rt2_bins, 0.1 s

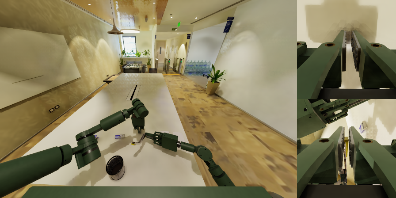R 490 9 97, 39 91 -14, -27 -3 -96, 6. L 580 73 19, 14 0 -99, 0 -100 0, 8. Base. Camera 106 -1 646, 85 0 -52, 0 -100 0

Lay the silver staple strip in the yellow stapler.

0 128 128 128 128 128 128 255 128 129 131 128 128 128 237 128 128 128
